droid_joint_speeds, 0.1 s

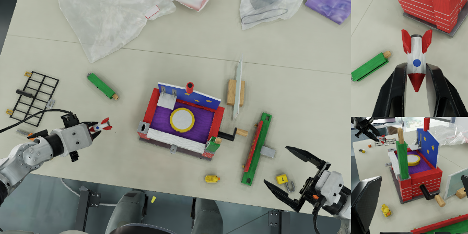R joints -57 -105 98 3 108 -47 77, 233 -220 193, 44 89 -13, 90 -44 -1, 82. L joints -23 116 -52 -21 -56 -20 -18, 259 202 107, 57 -52 -64, -81 -47 -33, 16. Camera 141 -16 837, 24 4 -97, 17 -98 0

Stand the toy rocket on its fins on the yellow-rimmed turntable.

[0.00, 0.00, 0.00, 0.00, 0.00, 0.00, 0.00, 0.00, -0.19, 0.00, 0.26, 0.31, 0.42, -0.08, -0.40, 1.00]
